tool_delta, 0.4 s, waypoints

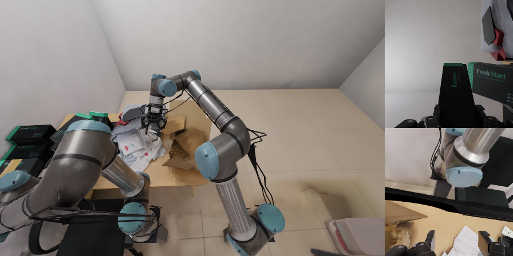R -217 684 523, -17 81 -56, -97 -24 -4, 60. L -654 687 470, -4 0 100, 0 100 0, 47. Camera 987, 1 77 64, 100 -1 0

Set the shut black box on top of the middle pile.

R500500500500500500501 L455468545500443500460
